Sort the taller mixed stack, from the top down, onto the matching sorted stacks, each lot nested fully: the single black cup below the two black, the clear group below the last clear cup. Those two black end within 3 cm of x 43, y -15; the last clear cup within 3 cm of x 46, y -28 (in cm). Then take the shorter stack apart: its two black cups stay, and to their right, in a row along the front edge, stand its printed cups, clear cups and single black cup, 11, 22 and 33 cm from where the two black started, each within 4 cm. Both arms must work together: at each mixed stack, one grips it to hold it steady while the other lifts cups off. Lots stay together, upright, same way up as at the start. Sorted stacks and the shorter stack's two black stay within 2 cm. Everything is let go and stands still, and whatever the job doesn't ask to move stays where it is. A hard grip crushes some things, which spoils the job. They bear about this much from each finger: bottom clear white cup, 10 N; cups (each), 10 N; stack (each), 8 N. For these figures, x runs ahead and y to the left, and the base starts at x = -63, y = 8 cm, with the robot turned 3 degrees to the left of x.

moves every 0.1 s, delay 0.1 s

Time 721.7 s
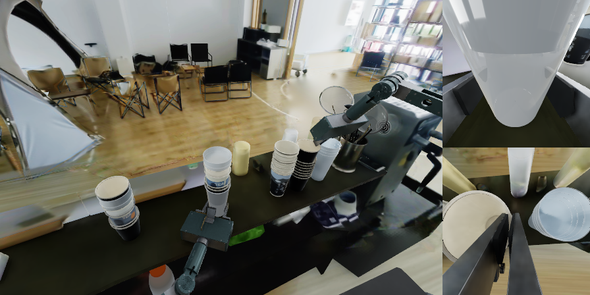C535 R593611419484587547594500533005e663555323 L500656385528507596596500472063e420636256 E480535

hold
hold
R500505500
R500511500
R500514500
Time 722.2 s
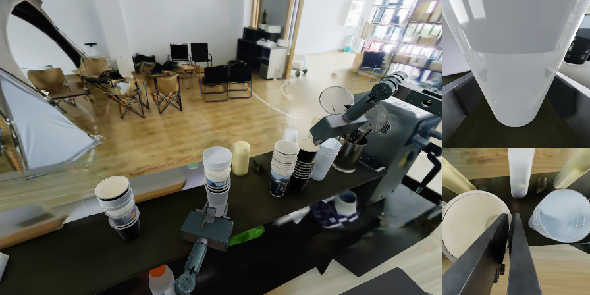C535 R592612419483586548594500533005e663555322 L500656385528507596596500472063e420636256 E480535

R500514500
R501514499
R501514499
R500510500
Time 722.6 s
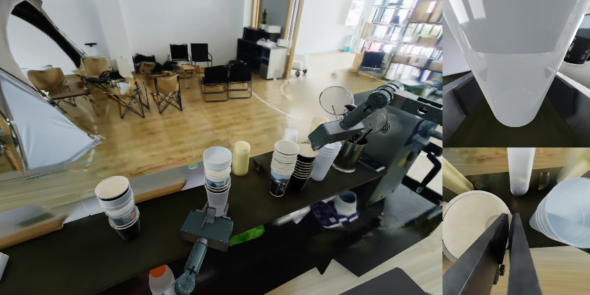C535 R593618419483586548594500533005e664556322 L500656385528507596596500472063e420636256 E480535

R500507500
R500508500
R500505500500500500518
R500501499500500500518
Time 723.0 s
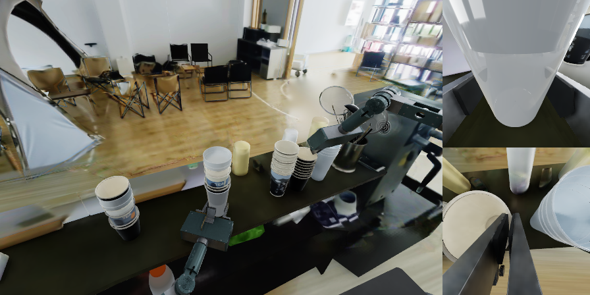C535 R593621419483586548594500533011e664557322 L500656385528507596596500472063e420636256 E480535

R500500500500500500505
hold
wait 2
R500493500
R500488500
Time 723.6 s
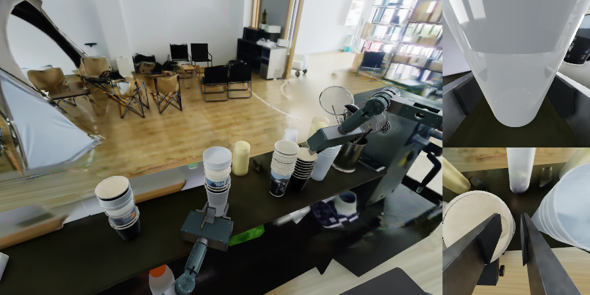C535 R593621419483587547594500533022e664557322 L500656385528507596596500472063e420636256 E480535

R500485501
R500485500
R499485500
R499489501
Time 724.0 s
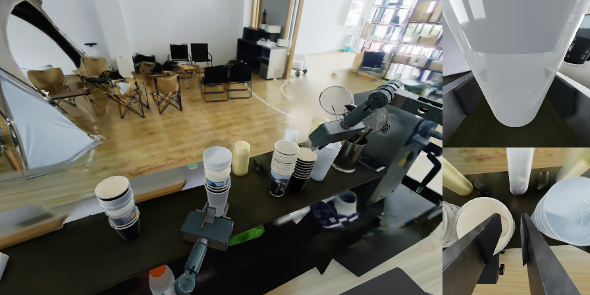C535 R593616419484587547594500533022e664556322 L500656385528507596596500472063e420636256 E480535

R500488501
R500486500
R499485501
R499486501
